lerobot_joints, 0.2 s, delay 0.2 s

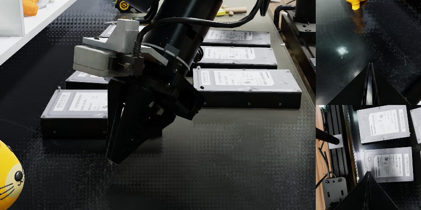R joints 24 44 26 -58 -20 -54, 105 -142 75, 7 40 -92, 98 -18 -1, 0. L joints 8 87 30 -1 -27 -39, 295 365 27, 41 51 -76, 81 -58 4, 5. Camera 209 866 270, 8 -93 -36, -100 -9 0
{"right_j1.pos": 23.7, "right_j2.pos": 44.3, "right_j3.pos": 26.1, "right_j4.pos": -58.1, "right_j5.pos": -19.5, "right_j6.pos": -54.4, "right_grip.pos": 0, "left_j1.pos": 8.5, "left_j2.pos": 86.8, "left_j3.pos": 29.9, "left_j4.pos": -0.8, "left_j5.pos": -26.6, "left_j6.pos": -39.3, "left_grip.pos": 5}

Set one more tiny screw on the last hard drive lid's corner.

{"right_j1.pos": 23.7, "right_j2.pos": 44.3, "right_j3.pos": 26.1, "right_j4.pos": -58.1, "right_j5.pos": -19.5, "right_j6.pos": -54.4, "right_grip.pos": 0, "left_j1.pos": -2.8, "left_j2.pos": 82.0, "left_j3.pos": 34.8, "left_j4.pos": -18.4, "left_j5.pos": -32.4, "left_j6.pos": -50.3, "left_grip.pos": 2}
